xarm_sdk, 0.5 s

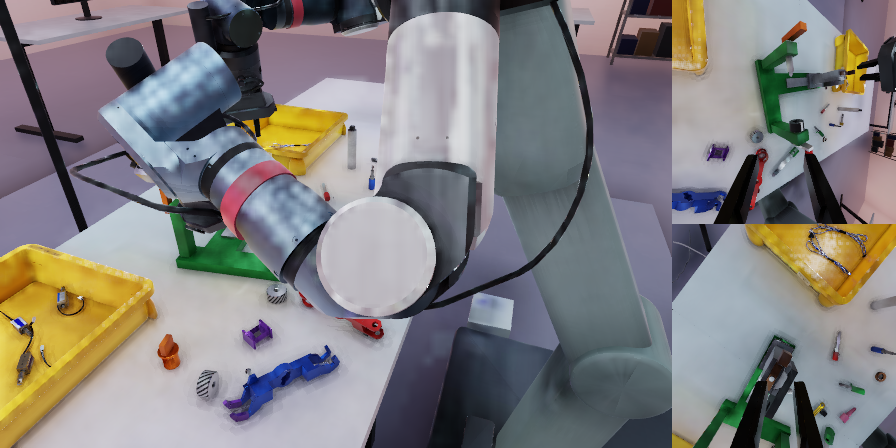R 444 -94 182, 11 -22 -97, -78 -63 6, 24. L 285 216 207, 26 -55 -79, 1 -82 58, 45. Camera -87 676 538, 33 -77 -54, -92 -39 -1
right.set_servo_cartesian([443.8, -94.4, 181.9, 176.5, -13.9, -50.3])
right.set_gripper_position(444)
left.set_servo_cartesian([285.4, 216.0, 206.5, 144.1, -11.6, 9.3])
left.set_gripper_position(850)

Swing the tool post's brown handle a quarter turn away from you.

right.set_servo_cartesian([450.4, -106.4, 174.4, 178.9, -14.7, -71.4])
right.set_gripper_position(442)
left.set_servo_cartesian([285.4, 216.2, 206.5, 144.1, -11.6, 9.3])
